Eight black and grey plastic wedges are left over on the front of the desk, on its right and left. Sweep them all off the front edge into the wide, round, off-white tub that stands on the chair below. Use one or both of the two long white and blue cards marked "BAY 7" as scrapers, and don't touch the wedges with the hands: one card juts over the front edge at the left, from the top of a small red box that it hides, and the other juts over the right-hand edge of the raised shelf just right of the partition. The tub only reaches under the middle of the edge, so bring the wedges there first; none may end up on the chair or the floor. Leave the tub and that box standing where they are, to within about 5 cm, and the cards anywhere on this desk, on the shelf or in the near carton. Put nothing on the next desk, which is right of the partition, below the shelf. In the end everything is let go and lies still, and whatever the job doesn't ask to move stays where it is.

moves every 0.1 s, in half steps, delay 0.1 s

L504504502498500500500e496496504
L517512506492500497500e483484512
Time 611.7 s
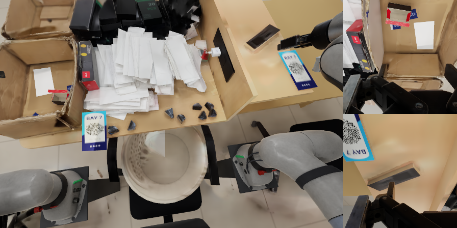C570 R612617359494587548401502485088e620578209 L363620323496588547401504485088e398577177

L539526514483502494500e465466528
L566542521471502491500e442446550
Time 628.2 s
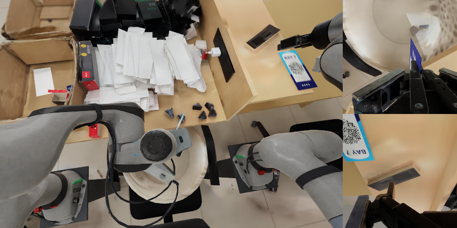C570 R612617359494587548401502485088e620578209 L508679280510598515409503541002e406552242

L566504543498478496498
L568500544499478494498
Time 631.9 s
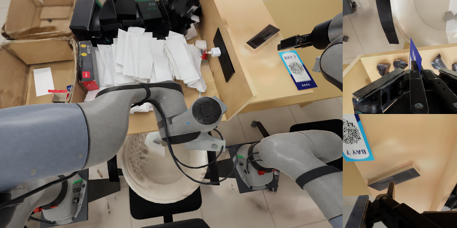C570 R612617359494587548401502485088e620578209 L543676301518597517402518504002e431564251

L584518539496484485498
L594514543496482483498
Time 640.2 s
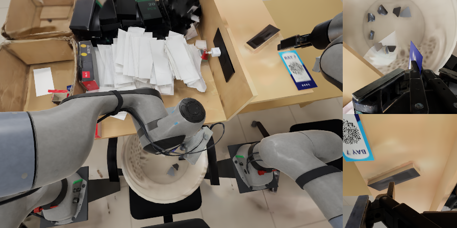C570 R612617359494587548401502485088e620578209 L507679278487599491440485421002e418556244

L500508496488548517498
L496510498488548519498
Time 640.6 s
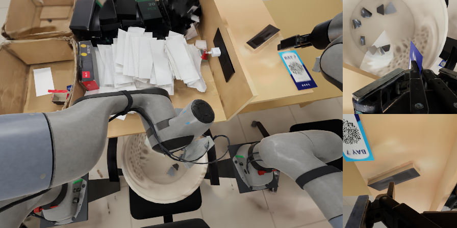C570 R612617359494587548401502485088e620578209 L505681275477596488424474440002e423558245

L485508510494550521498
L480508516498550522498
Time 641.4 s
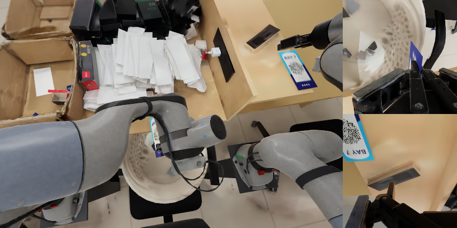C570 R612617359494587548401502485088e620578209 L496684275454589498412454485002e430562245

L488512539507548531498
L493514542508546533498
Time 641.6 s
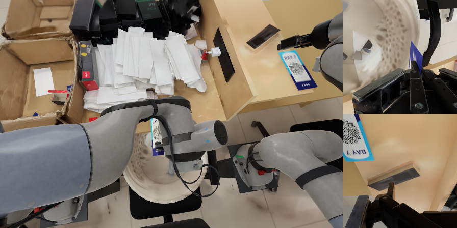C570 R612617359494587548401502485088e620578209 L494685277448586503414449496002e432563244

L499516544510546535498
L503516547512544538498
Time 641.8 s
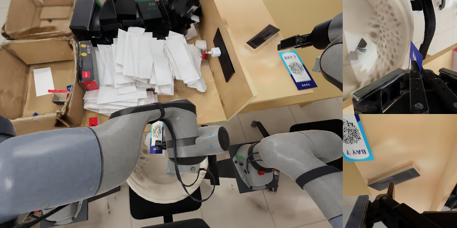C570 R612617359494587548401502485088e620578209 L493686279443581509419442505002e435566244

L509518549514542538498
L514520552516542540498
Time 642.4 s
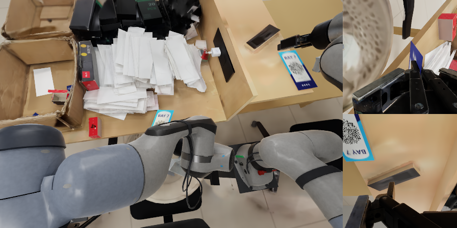C570 R612617359494587548401502485088e620578209 L492692286428561533443421522002e449578242

L528526559526538541498
L527524561528538541498
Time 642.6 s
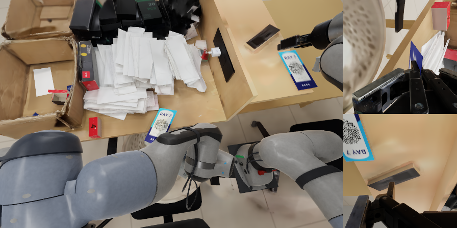C570 R612617359494587548401502485088e620578209 L492695289425552541453415523002e454583240

L525530561530538539498
L524534557532534538498
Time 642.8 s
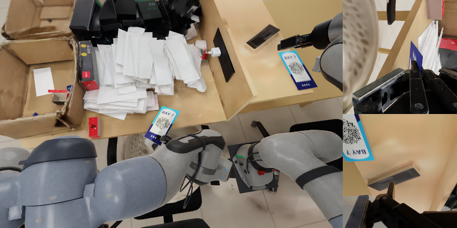C570 R612617359494587548401502485088e620578209 L493698293425543550464410523002e458589239

L525524545527526529498
L526522537524520523498
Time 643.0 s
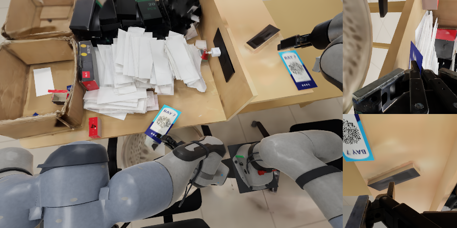C570 R612617359494587548401502485088e620578209 L492702295425534557473406520002e461595238

L527516533522516519498
L527510531520514516498
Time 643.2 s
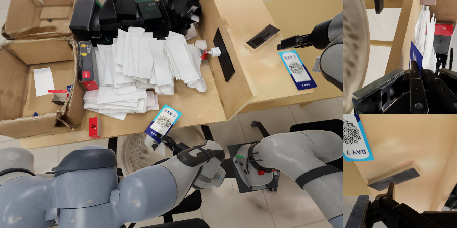C570 R612617359494587548401502485088e620578209 L492705296425529559478404518002e463600237

L527508529519512514498
L527508525517512512498
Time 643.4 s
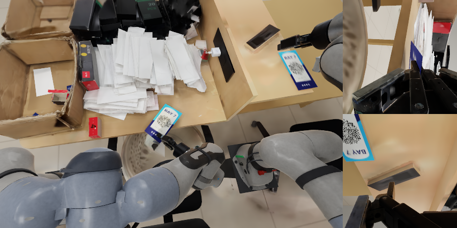C570 R612617359494587548401502485088e620578209 L492706297424524561481403516002e465603236

L527508525515512510498
L528508523515512510498
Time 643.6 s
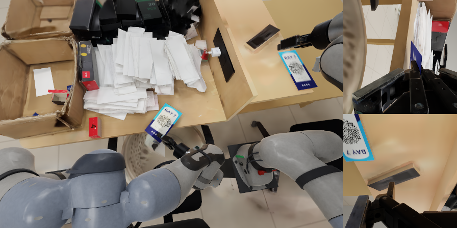C570 R612617359494587548401502485088e620578209 L493708297424522562483402514002e466606236

L526508523513512509498
L526508523513512509498
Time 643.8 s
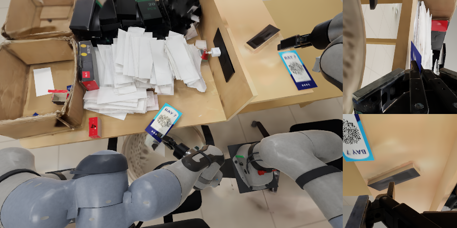C570 R612617359494587548401502485088e620578209 L493709298424520562485402513002e466608236

L526504521511512507498
L526500519510512505498
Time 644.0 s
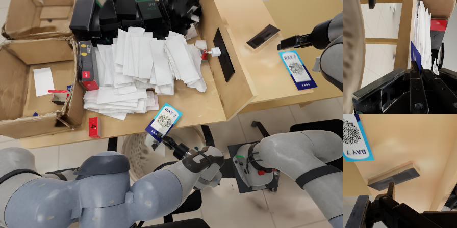C570 R612617359494587548401502485088e620578209 L493710298424517563487401511002e467611235

L526496519508512503498
L526496519508512501498
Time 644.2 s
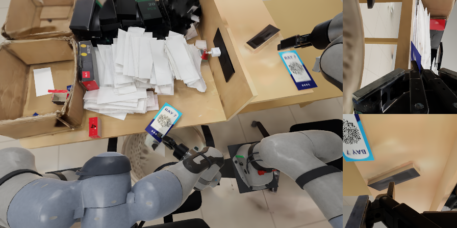C570 R612617359494587548401502485088e620578209 L493710298424516563488401511002e467612235

L526494519508512501498
L526494517508512501498
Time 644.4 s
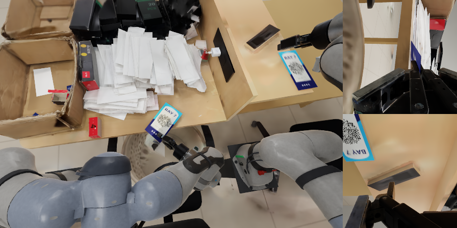C570 R612617359494587548401502485088e620578209 L493710299425516564488401511002e467612235

L523496515506508501498
L515496510506506501498
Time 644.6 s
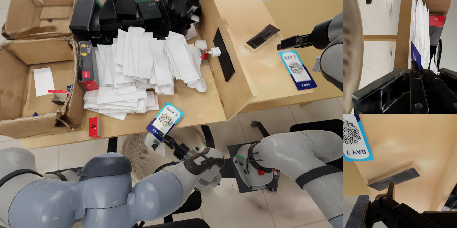C570 R612617359494587548401502485088e620578209 L495709300426515566489401510002e467613234

L508498505
L502498502
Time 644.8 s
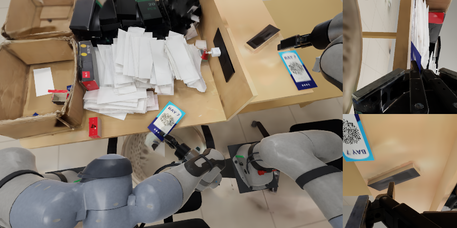C570 R612617359494587548401502485088e620578209 L496709300427514567489401508002e468614234

hold
hold
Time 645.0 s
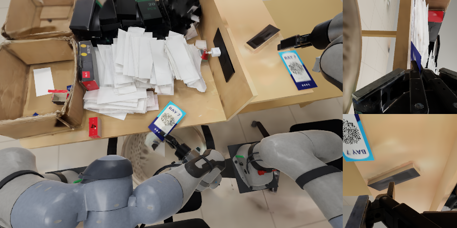C570 R612617359494587548401502485088e620578209 L496710300428513568489401508002e468614233

L498498500
L498498500
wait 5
L496498500500498500540
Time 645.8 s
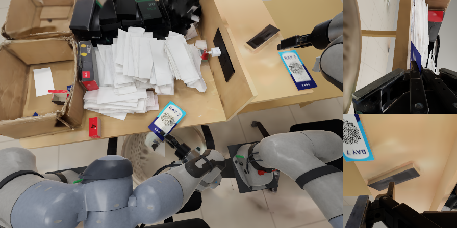C570 R612617359494587548401502485088e620578209 L496709301428513568489401508002e468614233

L496498500500498500540
L496498500500498500540
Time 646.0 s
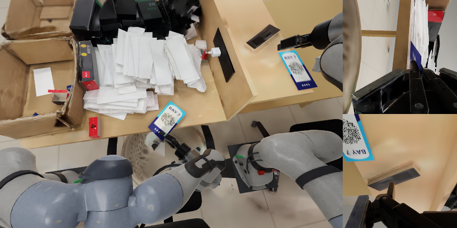C570 R612617359494587548401502485088e620578209 L496709301428513568489401508015e468614233

L498498498500498500540
L498498498498500500532
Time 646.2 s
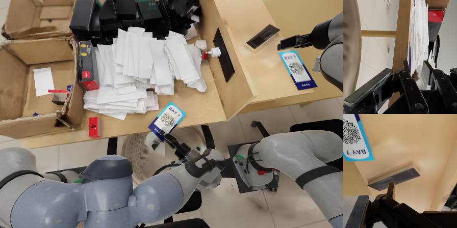C570 R612617359494587548401502485088e620578209 L496709301427513568489401508039e468614234

L498498496498500500521
L498500496498500500509
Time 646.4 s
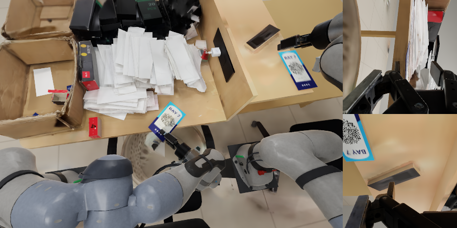C570 R612617359494587548401502485088e620578209 L496709301427513567489401508059e468614234

hold
hold
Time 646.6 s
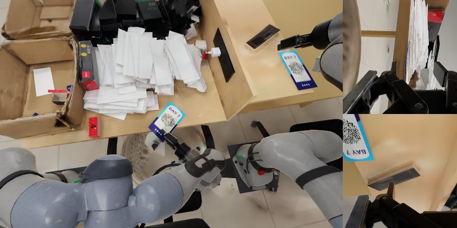C570 R612617359494587548401502485088e620578209 L496709301427513567489401508060e468614234

hold
hold
hold
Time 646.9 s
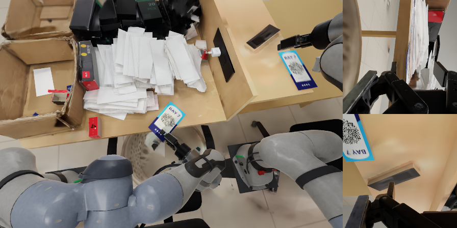C570 R612617359494587548401502485088e620578209 L496709300427513568489401508060e468614234

hold
L496500502
L518500480
L541500460
L545500459
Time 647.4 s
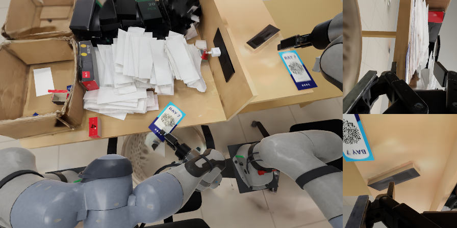C570 R612617359494587548401502485088e620578209 L497709299427514567489401509060e468614234

L558498450
L562502450
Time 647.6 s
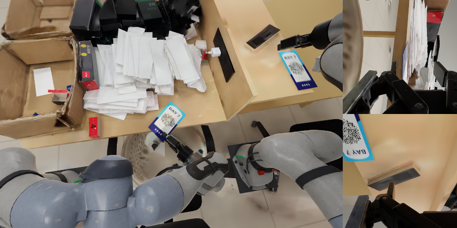C570 R612617359494587548401502485088e620578209 L501707296428515568488401509060e468614233

L555508454
L556486452
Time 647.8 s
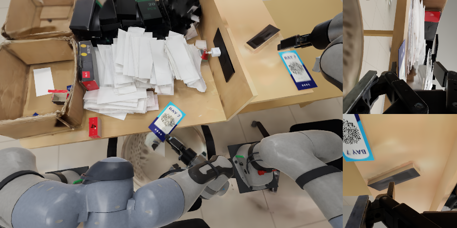C570 R612617359494587548401502485088e620578209 L504705292428515568488401509060e468616232

L556460450
L545466461
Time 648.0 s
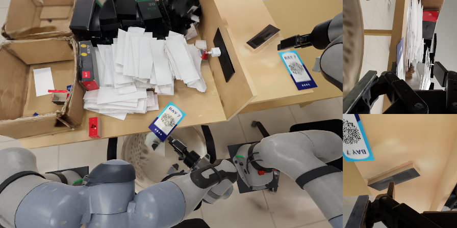C570 R612617359494587548401502485088e620578209 L508703290428514568489401509060e468618230

L531482473
L518504484
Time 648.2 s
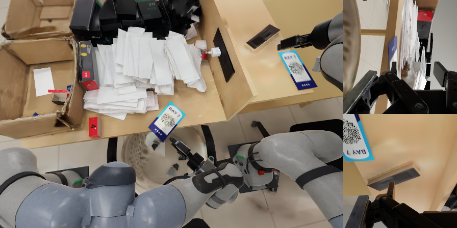C570 R612617359494587548401502485088e620578209 L511699287428514568489401509060e468618229

L507514493
L503518494
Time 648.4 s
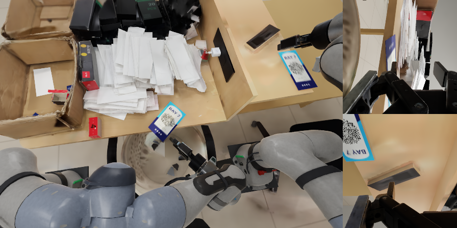C570 R612617359494587548401502485088e620578209 L511698287428514568489401509060e468618229

L503518494
L505514494
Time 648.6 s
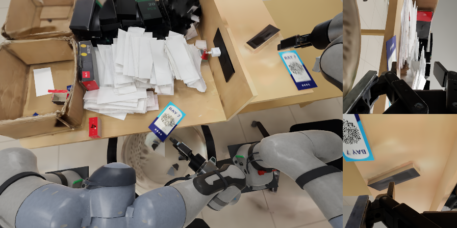C570 R612617359494587548401502485088e620578209 L511699286428514567489401509060e468619229

L506510497
L506502497
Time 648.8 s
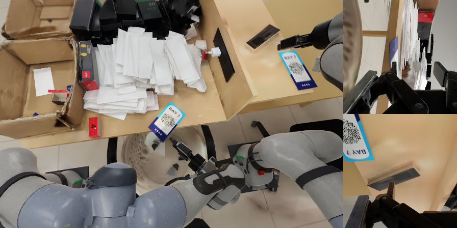C570 R612617359494587548401502485088e620578209 L511701286427514567489401509060e469621229

L506498497
L504496498
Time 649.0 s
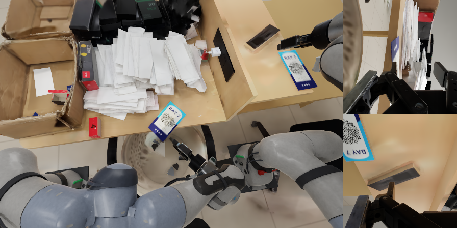C570 R612617359494587548401502485088e620578209 L511701286427513567490401508060e469622228

L500496500
L498496502
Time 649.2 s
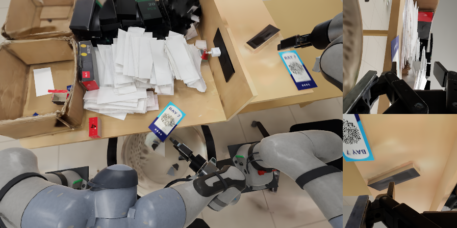C570 R612617359494587548401502485088e620578209 L512701286428513568489401508060e469622228

L496498502
L496498502
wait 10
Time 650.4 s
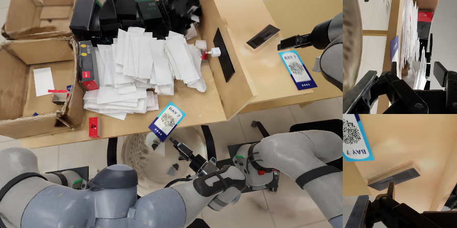C570 R612617359494587548401502485088e620578209 L512701286427513567490401508060e469622228

hold
hold
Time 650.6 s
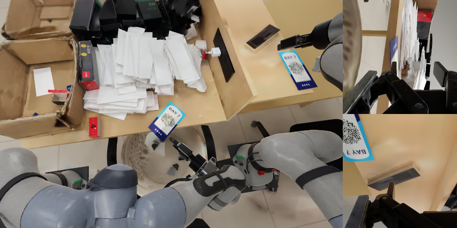C570 R612617359494587548401502485088e620578209 L511700286427513567490401508060e469622228

hold
L502504500
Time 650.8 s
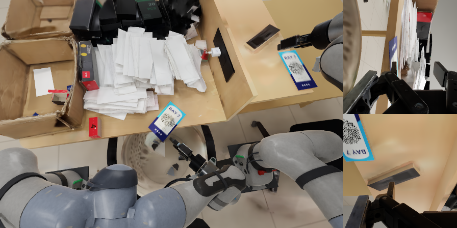C570 R612617359494587548401502485088e620578209 L511700286427513567490401508060e469621228

L502506500
L502506500
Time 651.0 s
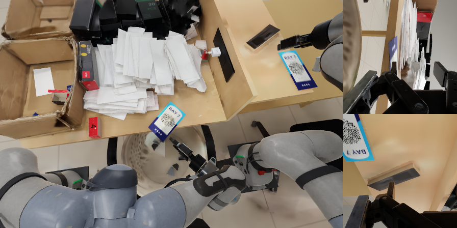C570 R612617359494587548401502485088e620578209 L511700286427513567490401508060e469621228

done
